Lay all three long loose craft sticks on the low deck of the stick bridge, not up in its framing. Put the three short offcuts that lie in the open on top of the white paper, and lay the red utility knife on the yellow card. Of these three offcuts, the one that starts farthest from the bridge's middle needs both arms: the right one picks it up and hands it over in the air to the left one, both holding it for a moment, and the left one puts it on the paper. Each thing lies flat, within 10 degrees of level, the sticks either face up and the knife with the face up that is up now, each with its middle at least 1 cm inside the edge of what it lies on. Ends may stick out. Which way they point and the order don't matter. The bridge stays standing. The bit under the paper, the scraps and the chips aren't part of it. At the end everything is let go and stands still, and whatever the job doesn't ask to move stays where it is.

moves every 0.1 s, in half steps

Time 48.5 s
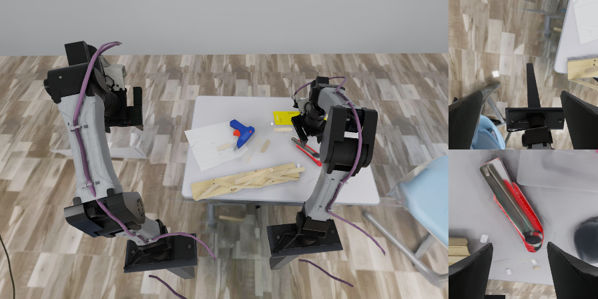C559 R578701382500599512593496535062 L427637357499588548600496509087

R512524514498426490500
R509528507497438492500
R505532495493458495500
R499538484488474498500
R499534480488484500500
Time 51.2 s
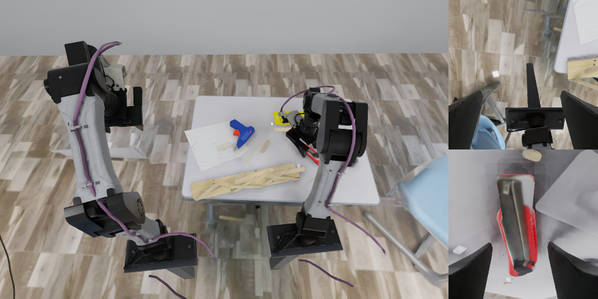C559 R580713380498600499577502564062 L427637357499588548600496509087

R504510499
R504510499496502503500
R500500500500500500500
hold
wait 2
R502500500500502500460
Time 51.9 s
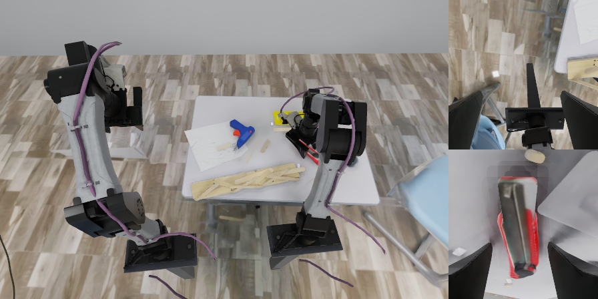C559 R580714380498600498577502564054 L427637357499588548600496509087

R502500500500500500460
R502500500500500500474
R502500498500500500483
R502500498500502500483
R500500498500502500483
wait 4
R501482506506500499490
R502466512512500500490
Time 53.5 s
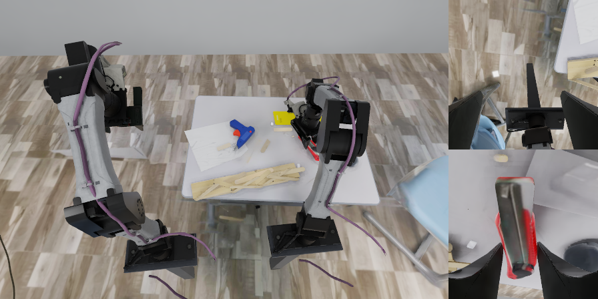C559 R579705385499600503590499543038 L427637357499588548600496509087

R500454563511582504490
R497470557505584507490
R495474559506584509490
R494476566509586507490
R495476568509586509490
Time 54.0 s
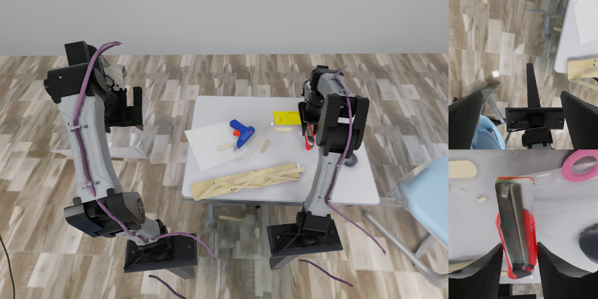C559 R577701394500600505600500495038 L427637357499588548600496509087

R491478570508586509490
R491482572508586509490
R492484574508586509490
R492484574509586509490
R494484574509586509490
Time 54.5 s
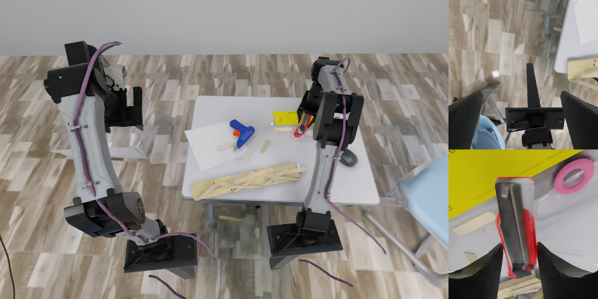C559 R574701407501600507585503448038 L427637357499588548600496509087

R493482572508586509490
R495486568508586509490
R494490566509586509490
R495492559508586509490
R496492553508586509490
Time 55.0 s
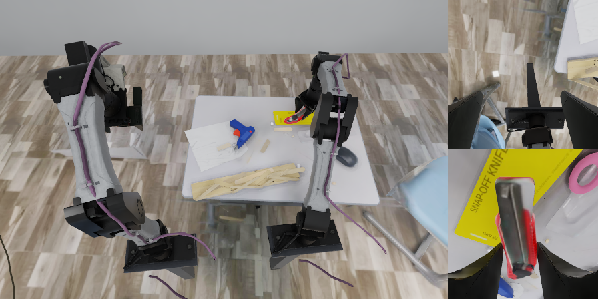C559 R571702418502600508550506414038 L427637357499588548600496509087

R498500551508586509490
R500508549508586509490
R501518542508586509490
R502528536509586509490
R500536512499562508490
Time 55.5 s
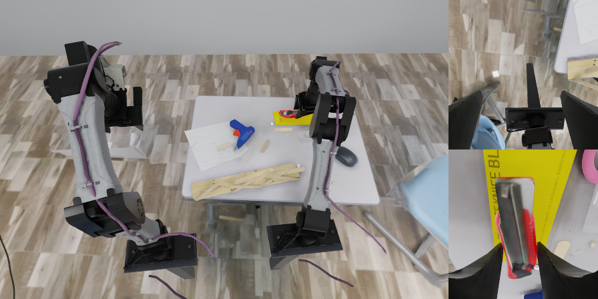C559 R569709426503600508504508400038 L427637357499588548600496509087

R498524498495540507490
R501506508501522504490
R501512504499512504490
R501508504498508502490
R501506504500506502490
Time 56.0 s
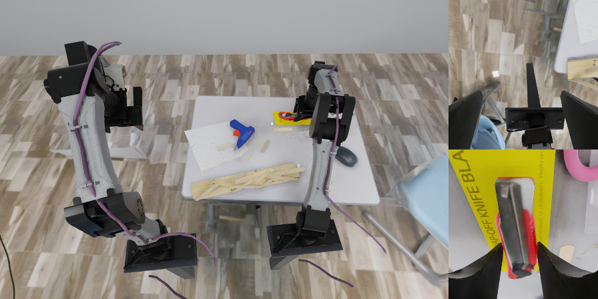C559 R569712425503600505492505400038 L427637357499588548600496509087

R501504504
R501502504
R501498506
R501498506
R501498506
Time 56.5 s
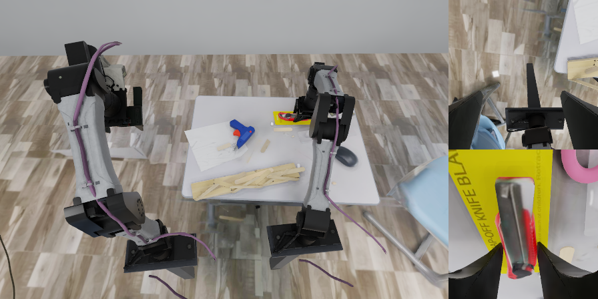C559 R569713425503600505491505401038 L427637357499588548600496509087

R501498506
R501498506
R503498506
R503496506
R503496506
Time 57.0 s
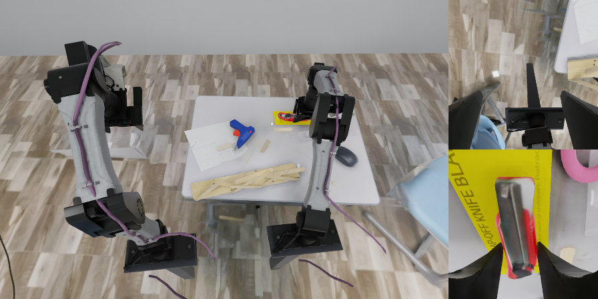C559 R569713425502600504490505401038 L427637357499588548600496509087

R503494506
R503494506
R503494504
hold
hold
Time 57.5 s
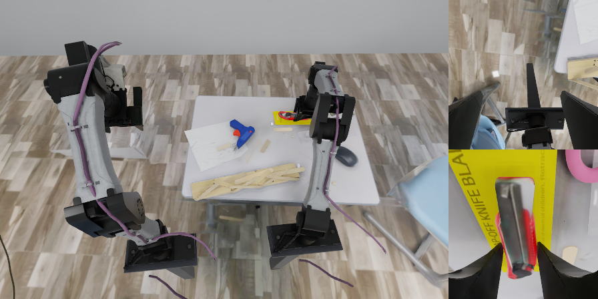C559 R569713426502600505490506401038 L427637357499588548600496509087

hold
hold
R500500498498500500519
R500500500500500500519
R500500500500500500515
R499504496
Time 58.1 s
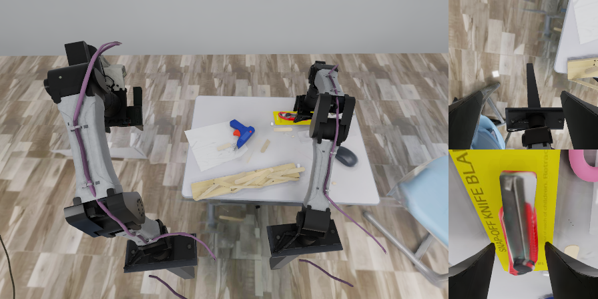C559 R569712427502600506490506401056 L427637357499588548600496509087

R500486500500498500500
R501468504504498499500
R508462489504492499490
R515460467500486500490
R485464444498482498487
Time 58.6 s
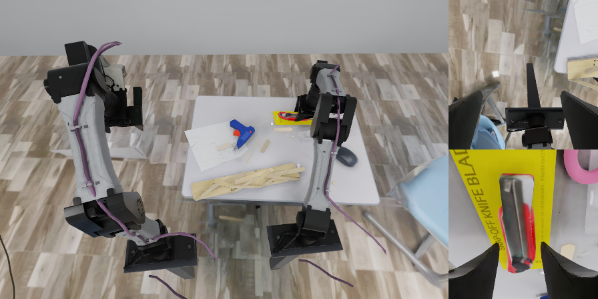C559 R571711425502600505492505400045 L427637357499588548600496509087

R452462431500480498493
R441468435502482498491
R437476447502482498495
R451490461502484498495
R467500469502486498500
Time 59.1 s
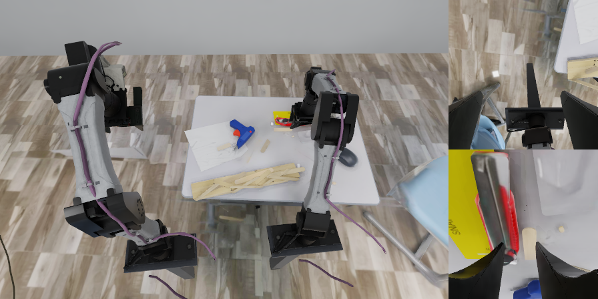C559 R563710414501600503498503400034 L427637357499588548600496509087

R480504477502490498500
R482510475496490499500
R482510477494490499500
R480508477494490499500
R480508477494490499500
R482508477494490499500
R482508477494490499500
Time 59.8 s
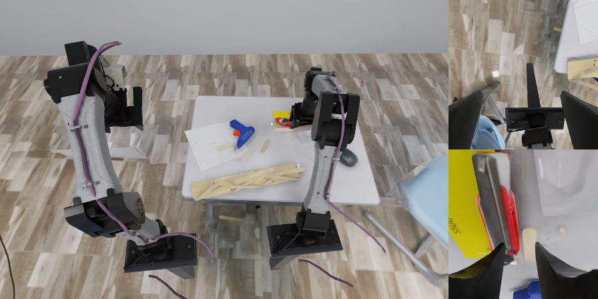C559 R563710414501600505498505400034 L427637357499588548600496509087

R480508477494490499500
R482508479494490499500
R483508481494492499500
R483508481496492499500
R485508484496492499500
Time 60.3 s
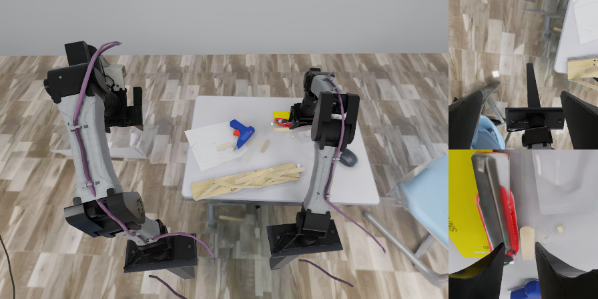C559 R562710413501600505500505400034 L427637357499588548600496509087

R487508484496494499500
R492508489496496499500
R492508489
R492508491
R495496495498496500500
R498486498502496500500
R505478507506498499506
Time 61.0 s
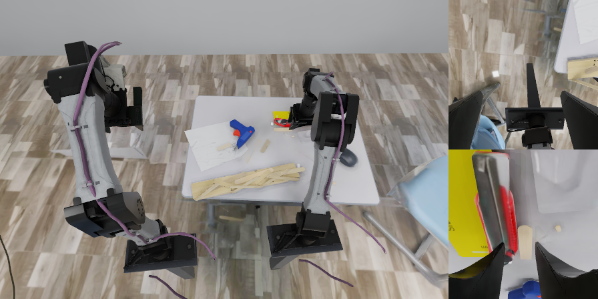C559 R562710413502600505501505400034 L427637357499588548600496509087

R514468514508502499506
R522470523510506498515
R531470531512512498511
R536470537514514498513
R539472540514514498508
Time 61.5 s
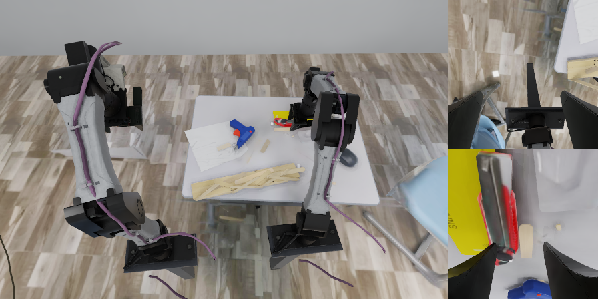C559 R562709413502600506502506400054 L427637357499588548600496509087

R543476538512516498509
R540480536510516500505
R533486529508514501500
R526492522506512499500
R521494519506512499500
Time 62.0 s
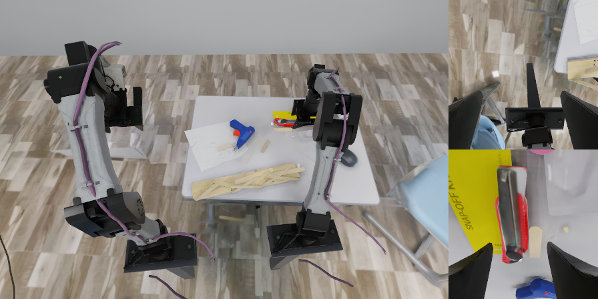C559 R565707416502600509499509400061 L427637357499588548600496509087

R521494519504510499500
R521494517504510499500
R521494519504510499500
R519494515504510499500
R514496510504506499500
R507498505
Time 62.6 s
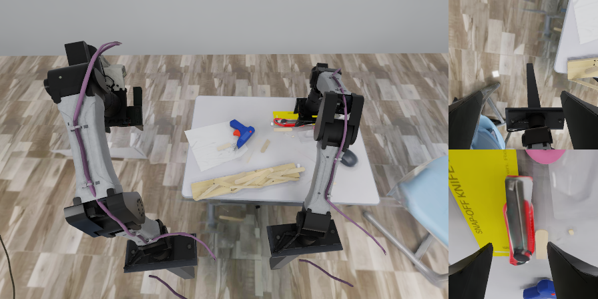C559 R568706418503599510495510401061 L427637357499588548600496509087

hold
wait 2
R501506504498498500500
R503514506496496501500
R503520504494494501500
R501524496492492501500
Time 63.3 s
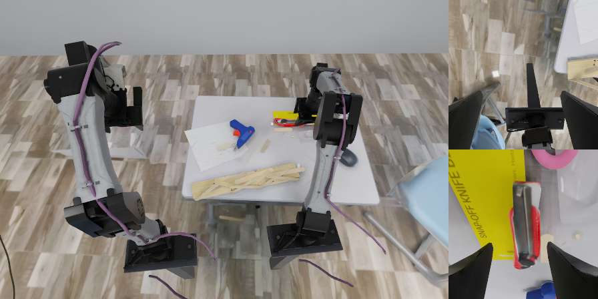C559 R568708419503600509495509401061 L427637357499588548600496509087

R501520496494492501500
R501516494496494501500
R499516492496494503500
R499512492496494503500
R498514490496494503500
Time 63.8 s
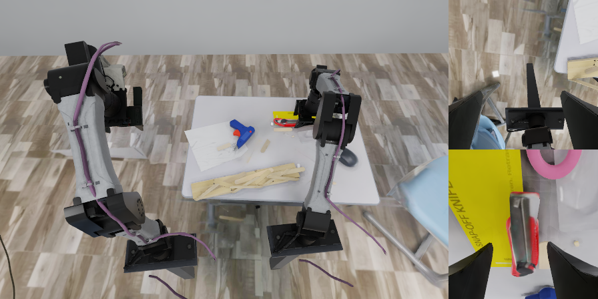C559 R569711419502600507495507400061 L427637357499588548600496509087

R497514492496494503500
R495510493496494503460
R494510491496494503460
R495506495498494502476
R495506495498496502485
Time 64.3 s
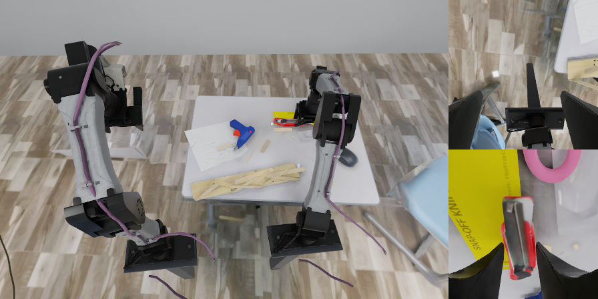C559 R569712419502600506495506400035 L427637357499588548600496509087

R495506495498496502485
R495506493498496502485
R495506493
R495506493
R495506493
R497506492
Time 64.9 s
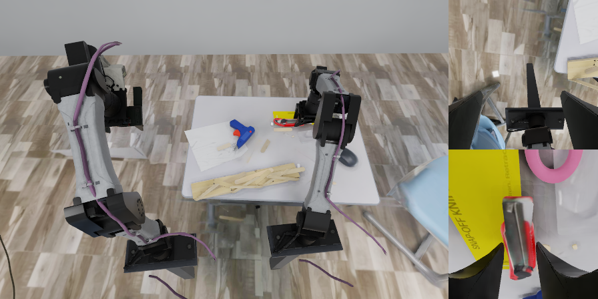C559 R569712418502600506497506400035 L427637357499588548600496509087

R497506494
R497506494
R497506494
R497504494
R499504494
R500488502
R502472510
R512466535496500499490
R523460569500500498490
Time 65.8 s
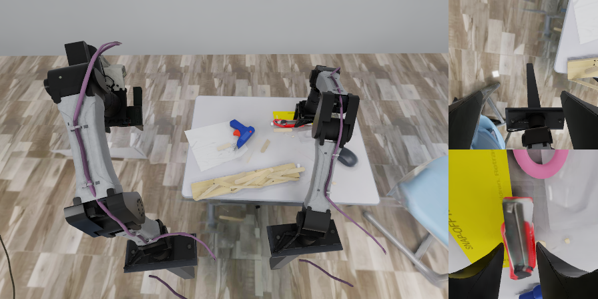C559 R568711418500600498497498400035 L427637357499588548600496509087

R526474575505500495490
R524490563510500496490
R521498539508500497490
R516500526510500496490
R514496522509500494490
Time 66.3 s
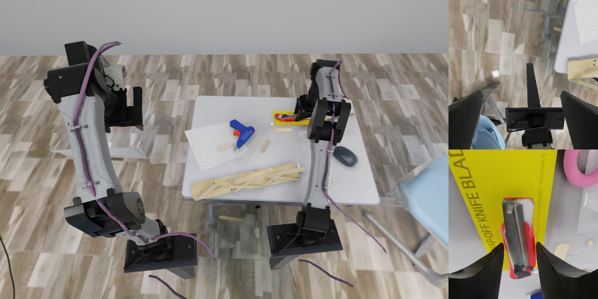C559 R570712425499600496498496400036 L427637357499588548600496509087

R512494514507500495490
R512494514507500495490
R512494514507500495490
R512494514507502495490
R512494514507502495490
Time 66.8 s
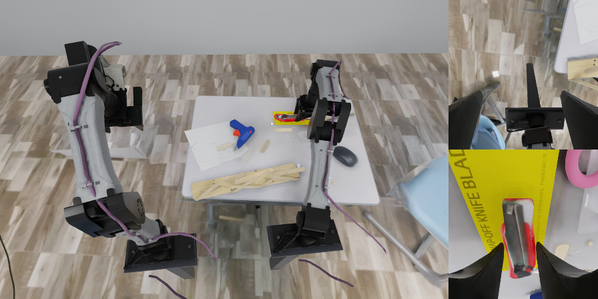C559 R570712425499600496499496400036 L427637357499588548600496509087

R510494513505502495490
R512494512505502495490
R508494509505502495527
R505494503505502495527
R501492494501502496520
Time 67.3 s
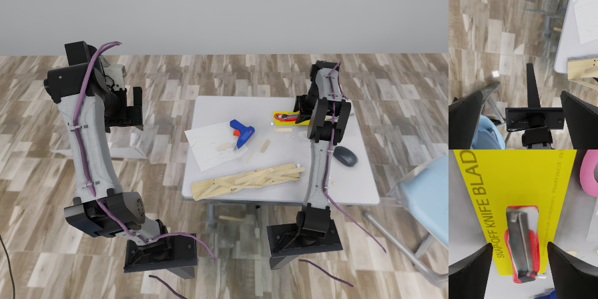C559 R571714426499600500499500400061 L427637357499588548600496509087

R500480490
R501468494501502496500
R503458495503502495500
R502440500507502495500
R505424503511502494500
R492410491513500494500
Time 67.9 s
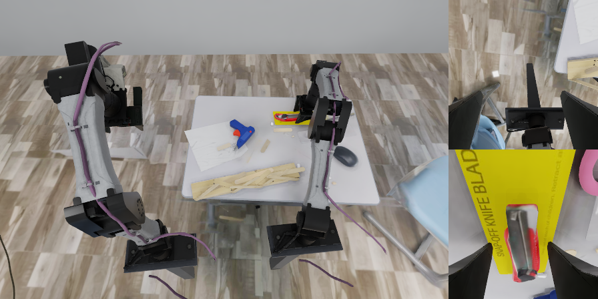C559 R571712426500600500499500400062 L427637357499588548600496509087

R482400479513498494500
R468410463513498494489
R458428454511496494489
R449454445507496495486
R447470446508494497492
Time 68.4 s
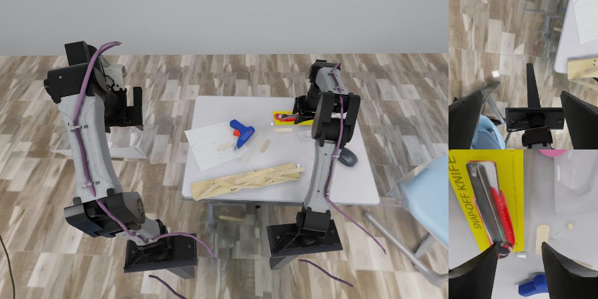C559 R565706417501600505501505400046 L427637357499588548600496509087

R458486454506496497491
R470492464506498497495
R478494479504500497500
R484496486502500498500
R487490496502500498500
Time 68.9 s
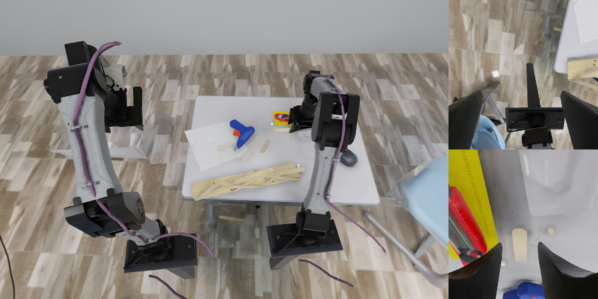C559 R562711410500600503502503400040 L427637357499588548600496509087

R489490498500500498500
R489492498
R489496496498500498500
R489496496
R489494496
R489494496
R489494496
R489494496
R489494496
R491494497
R494494499
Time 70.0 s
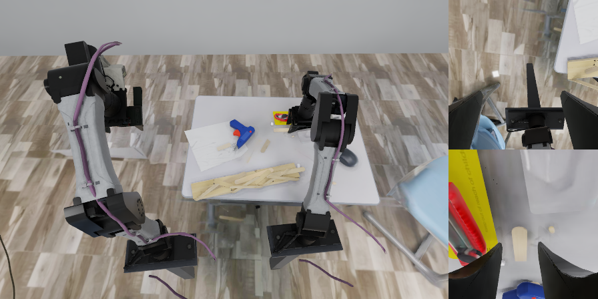C559 R560711410501600503503503400040 L427637357499588548600496509087

R500494500
R502496500
R500494502
R500494502
R501494504
R501494504
R501494504
R501494504
R501494504
R501496504
R501496504
R501496504
R501496504
R501496504
R501496504
R500496502
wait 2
R498502500
R496508499498500500500
R493514495
R493512495
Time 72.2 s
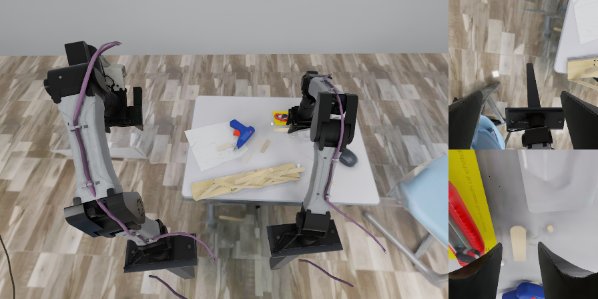C559 R560711410501600503502503400040 L427637357499588548600496509087

R492518491494500499500
R494524489492500499500
R496528488492500499500
R498534488490502502500
R498540486488502502500
R498544486488502502500
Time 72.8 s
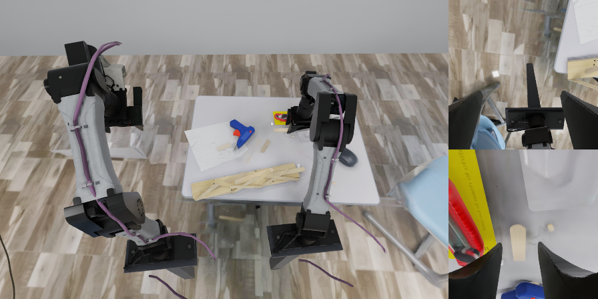C559 R560712410501600502503502400040 L427637357499588548600496509087

R497548484486502502500
R497548484486502502500
R497546484488502502500
R497546484488502502500
R497548482486502500500
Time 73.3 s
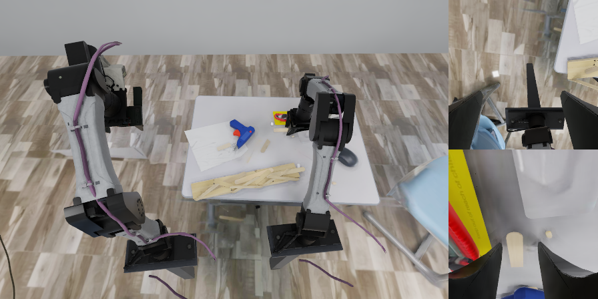C559 R560714409501600500503500400040 L427637357499588548600496509087

R500500500500500500500
R500500500
hold
R499502496
R499502496498500500469
R499502496498500500469
R500502498498500500483
R500502498500500500493
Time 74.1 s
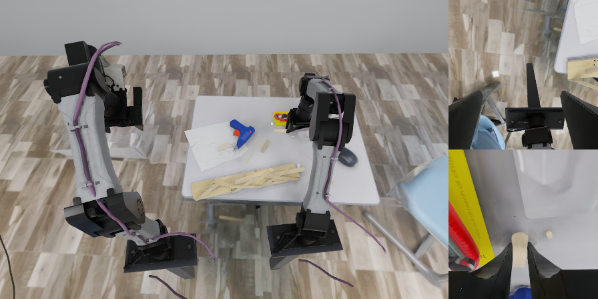C559 R560714409501600500503500400016 L427637357499588548600496509087

R500502500500500500493
R500502498498500500493
R499502496
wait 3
R501488504504500499490 L505504503500496498500
R501474508508500499490 L511508506499492496500
R489448510510498500490 L525520516496480488500
R479420509510498500490 L536532525494470485500
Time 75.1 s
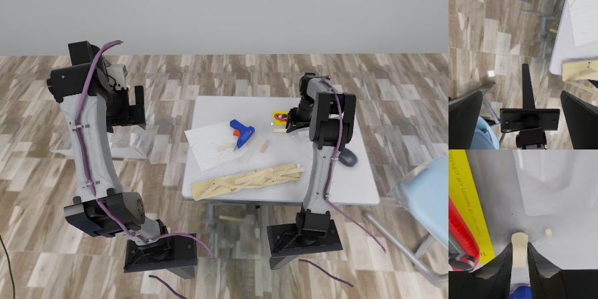C559 R559712409501600500504500400016 L430637358500587549599493513087

R444406503512494502490 L550546536488454478492
R411404500514492502490 L560558543485442472492
R382426485511492504490 L564564546485434468491
R371450476509494505490 L564564546485430468500
R371470464505498505490 L566562546485428468493
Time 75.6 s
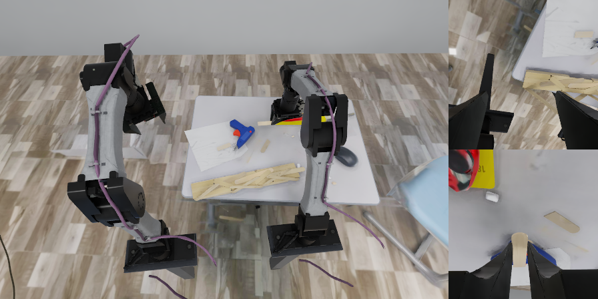C559 R538697407501600507513507401016 L443647367501591542587478544074

R371484452499500506490 L566562546485426468500
R373488452499502506490 L568562546483426468494
R373486454499502506490 L568562548483426468500
R378484457501502506490 L568564548485428468493
R384484460501502506490 L570564547484428466495
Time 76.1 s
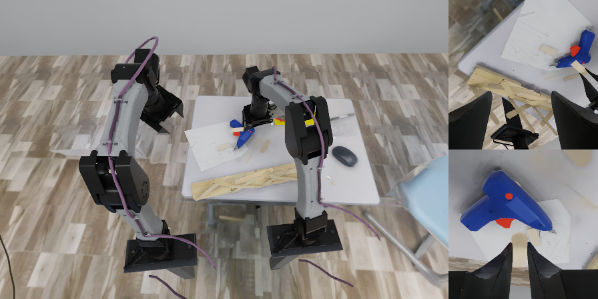C559 R511695398499600507519507402016 L457658377503594535555469577064

R402484469501504506490 L572562543482428466493
R416480479503504506490 L574562543482430464500
R434482490503506506490 L571564541482430464494
R446490492501506504490 L569564536480430463500
R459498495498506502490 L566566530480434465494
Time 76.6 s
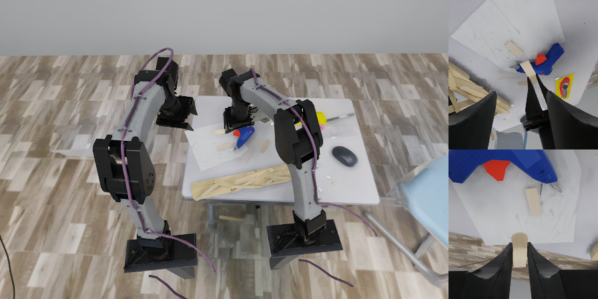C559 R495691394496599511520511403016 L470668387509595531512468594054

R465506496 L563568526481438469500
R471514495496502501490 L553570516482448475500
R477520494494502499490 L544572507480456479500
R485522496494502499490 L526566500480470487500
R492520499494502499490 L515562495479482493500
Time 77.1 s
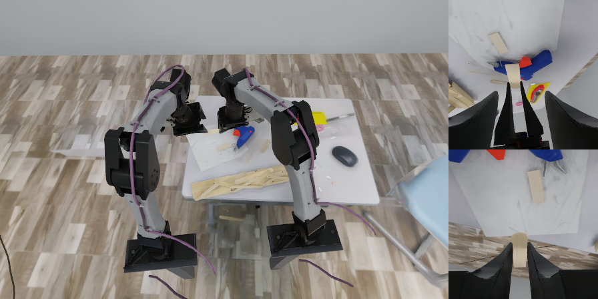C559 R490689393495599512520513403016 L478679391513595527481476595051

R496520499494502499490 L510552496483492497500
R496520499494502499490 L509546494486496498500
R496522499494502499490 L509534494490498500500
R496520499494502499490 L507526495492500499500
R497518496 L507520493
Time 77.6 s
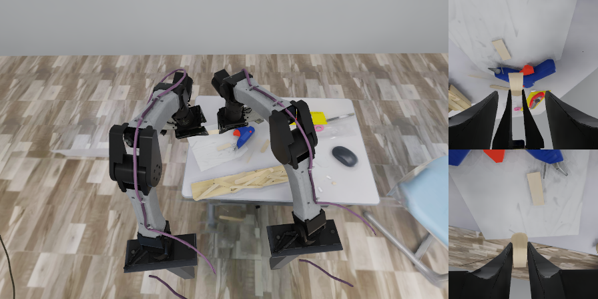C559 R490691393496599510519511402016 L478683391513597522478481596051

R497508496 L507518493
R498502498 L507518493
L507518493
L507516495
L505512495
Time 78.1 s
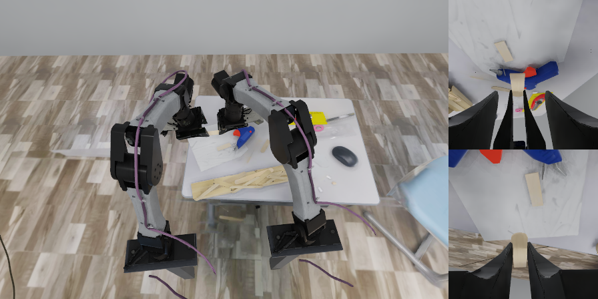C559 R490692393495599509519510402016 L479685391513597520479483596051

L504506497
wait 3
L500510500498500500500
L500518502496500501500
L500522502
L500520502494500501500
